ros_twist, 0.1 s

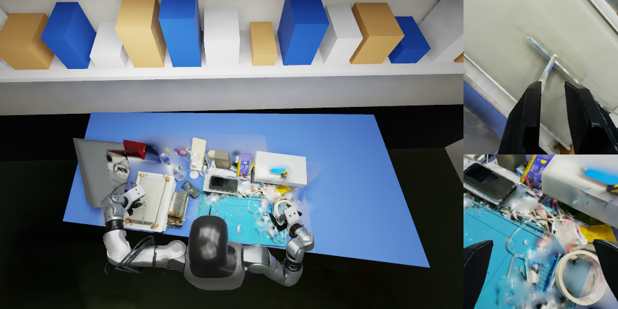R 177 -268 204, 73 37 -57, 41 -91 -5, 82. L 225 354 161, 19 -26 -95, -82 -58 -1, 18. Camera 18 -40 1157, 41 -2 -91, -1 -100 2

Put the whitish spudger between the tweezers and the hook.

right_twist: {linear: {x: 0.000, y: 0.000, z: 0.000}, angular: {x: 0.00, y: 0.00, z: 0.00}}
right_gripper: {position: 0.082}
left_twist: {linear: {x: -0.002, y: -0.006, z: -0.005}, angular: {x: 0.00, y: 0.00, z: 0.00}}
left_gripper: {position: 0.018}
